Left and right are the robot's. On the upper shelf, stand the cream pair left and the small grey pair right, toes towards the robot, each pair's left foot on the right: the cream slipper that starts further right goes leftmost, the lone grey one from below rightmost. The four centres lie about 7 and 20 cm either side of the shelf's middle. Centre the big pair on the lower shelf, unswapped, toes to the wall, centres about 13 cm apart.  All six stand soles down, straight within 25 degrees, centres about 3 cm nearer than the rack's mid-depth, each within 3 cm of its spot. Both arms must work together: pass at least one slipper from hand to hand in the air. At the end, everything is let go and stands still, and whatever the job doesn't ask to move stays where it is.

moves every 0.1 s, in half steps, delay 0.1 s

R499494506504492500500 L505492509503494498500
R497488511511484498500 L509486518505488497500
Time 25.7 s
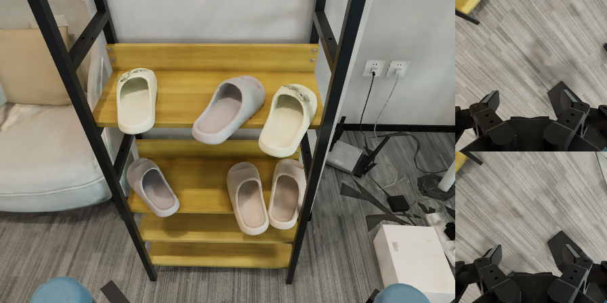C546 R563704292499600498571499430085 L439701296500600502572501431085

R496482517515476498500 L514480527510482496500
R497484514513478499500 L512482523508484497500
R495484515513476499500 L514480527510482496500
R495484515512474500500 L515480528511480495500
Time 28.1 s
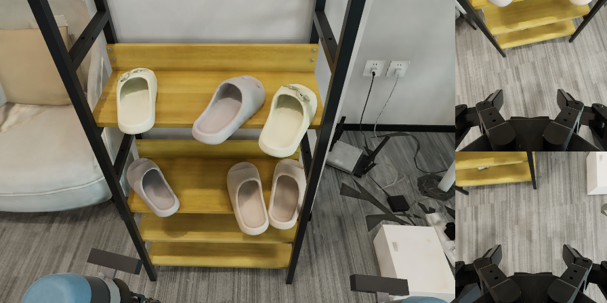C546 R560689305493596529599509495085 L450683318510592537597499477075

R495474522515470498500 L518474536514478484500
R495476519515470498500 L517476534512480485500
R495476519515470498500 L518476533512480485500
R495476519515470498500 L519476535512478485500
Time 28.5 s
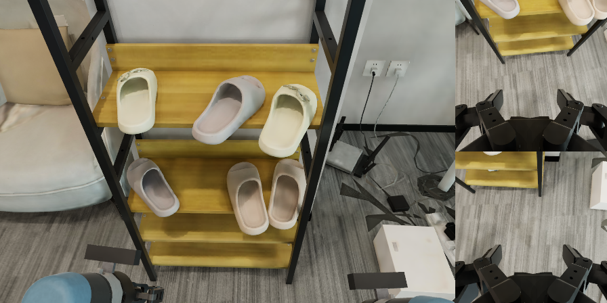C546 R560686308490594533599507508085 L453680322512589544599493485075

R496474521517470497500 L519474535514478484500
R495476519514472496500 L518476533514480484500
R496476521516470495500 L518474533514480484500
R496474521516470495500 L518474533514480484500
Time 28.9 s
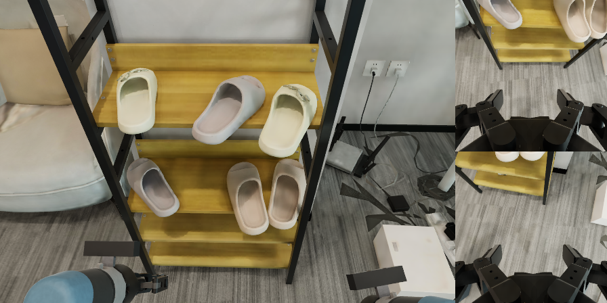C546 R559683310487592538598505520085 L455677326514586550599488493075

R495474522517470497500 L519476535513480483500
R495478519515472498500 L517478532511482484500
R495478519523472500500 L517478532511482484495
R495476522533472503500 L518478533513480483495
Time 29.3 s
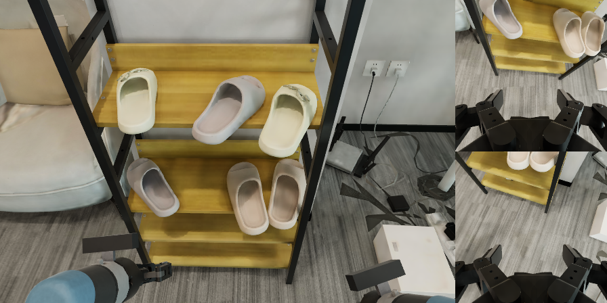C546 R558680313484589542595502532085 L457673330516582556598481500075

R497480518531476504500 L515482528510484486495
R495480519537476507500 L516480530511484484490
R495480519543476509500 L516480530511484484500
R495484515536480508500 L513486525508486486500
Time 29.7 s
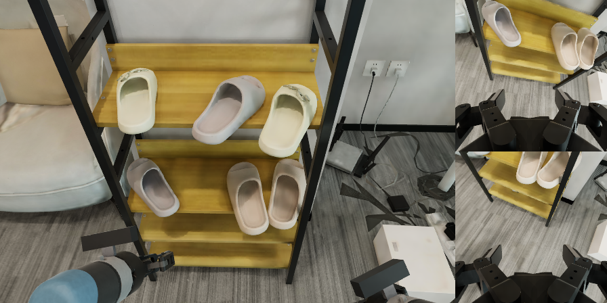C546 R558677315477583551590499543085 L459670334517577561596474506070

R496482517540480508500 L514484527509486485500
R494482518542478507500 L515482528509484485500
R495486515536482506500 L512486523508488486500
R495484515539480506500 L514484527509486485500
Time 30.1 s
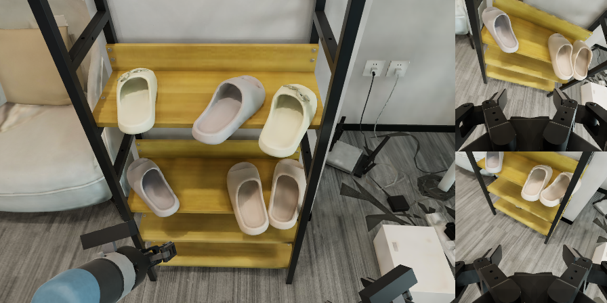C546 R557675317469572562586494550085 L461668337518574565594467511065

R494482518542480507500 L515482528508486483500
R495484515536482506500 L513484525508488486500
R496482517539482506500 L515482528508486483500
R494480518540480508500 L516480530510486482500
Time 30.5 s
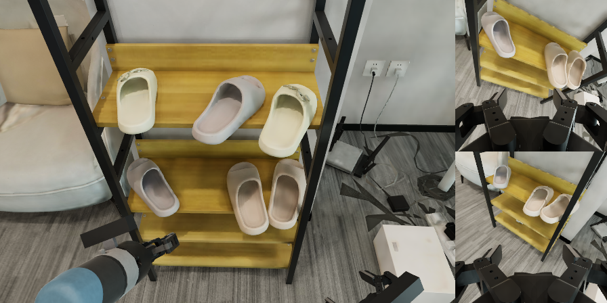C546 R557672319462560570582487555085 L462665340519570569591461514065

R495482515536482506500 L515480528510486482500
R496480517539482506500 L516478530510486482500
R494478518541482505500 L517476532512486481500
R496480517537484507500 L516478530510486482500
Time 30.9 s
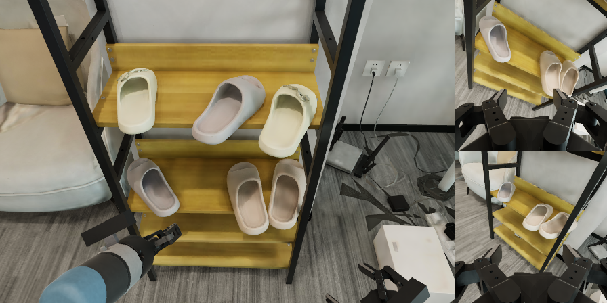C546 R556670322455548576578480559085 L464662343520565573587453518065

R494480518539482506500 L517478532511486479500
R495480519539482506500 L517476532511486479500
R497482518539484506500 L517476532511486479500
R497480518539484506500 L518474533511486477500
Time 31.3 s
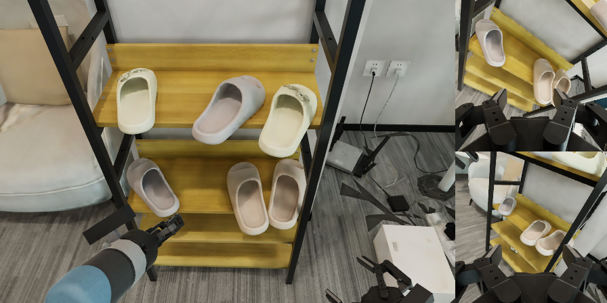C546 R555666324448534579574471561085 L466659347521560577581445520065

R497480518539484506500 L518474533511486477500
R496478521539484506500 L519474535511486477500
R496478521539484506500 L519474535513488475500
R496476521539486506500 L520472537512488474500
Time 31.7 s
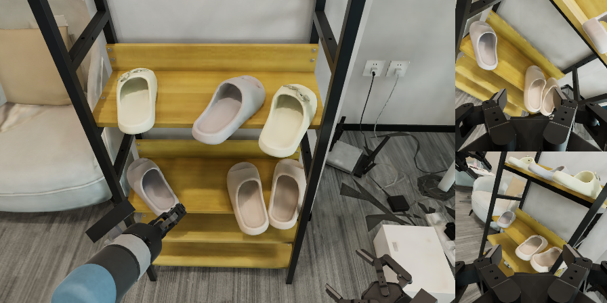C546 R555664326442519579570463561085 L468656351522554581574437522065

R496476521539486506500 L520472537512488474500
R497480518533490503500 L516478530510490478500
R497480518526490500500 L516478530510490478500
R495480519520492495500 L516478530510490478500
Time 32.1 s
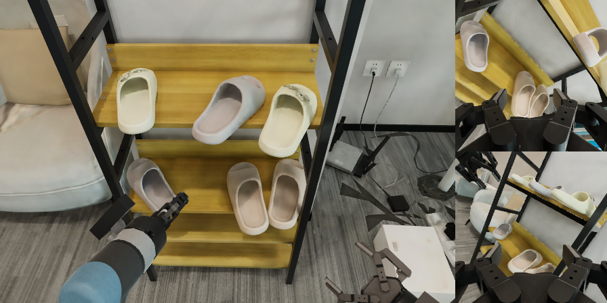C546 R554661328438506578568455558085 L470653355524548585566428522065

R497484514516490495500 L513482525508492483500
R497482514515488493500 L514480527507492481500
R497480514515486493500 L515478528509492480500
R497484511513488494500 L513482525506492482500
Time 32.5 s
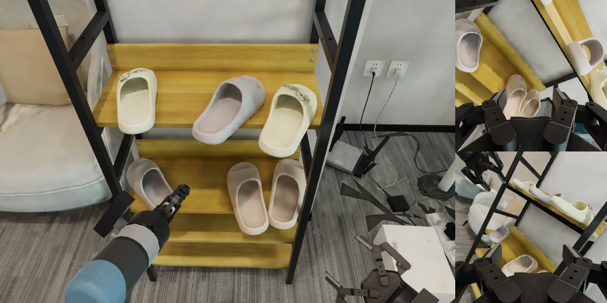C546 R554659331435503576565449557085 L472650358524542587559422521065

R496480512515488493500 L514480527509492480500
R494478513516486492500 L515480528508492479500
R493474516517486489500 L517476532510492475500
R493472519516486488500 L519474535510492475500
